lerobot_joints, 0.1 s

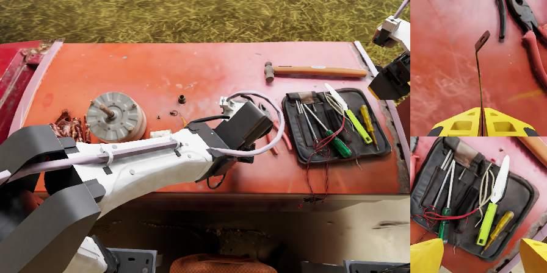R joints 1 104 98 -71 -11 -38, 385 -268 189, 21 20 -96, 66 -76 -1, 63. L joints -49 100 55 -14 -12 -38, 293 29 57, 49 -24 -84, -17 -97 17, 2. Camera 45 86 613, 42 4 -91, 5 -100 -2
{"right_j1.pos": 1.1, "right_j2.pos": 104.0, "right_j3.pos": 97.6, "right_j4.pos": -71.2, "right_j5.pos": -10.9, "right_j6.pos": -38.1, "right_grip.pos": 67, "left_j1.pos": -48.8, "left_j2.pos": 100.5, "left_j3.pos": 55.0, "left_j4.pos": -14.0, "left_j5.pos": -12.1, "left_j6.pos": -38.5, "left_grip.pos": 2}

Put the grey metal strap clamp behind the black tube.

{"right_j1.pos": 1.1, "right_j2.pos": 104.0, "right_j3.pos": 97.6, "right_j4.pos": -71.2, "right_j5.pos": -10.9, "right_j6.pos": -38.1, "right_grip.pos": 67, "left_j1.pos": -48.8, "left_j2.pos": 98.9, "left_j3.pos": 55.0, "left_j4.pos": -14.1, "left_j5.pos": -12.3, "left_j6.pos": -38.3, "left_grip.pos": 0}
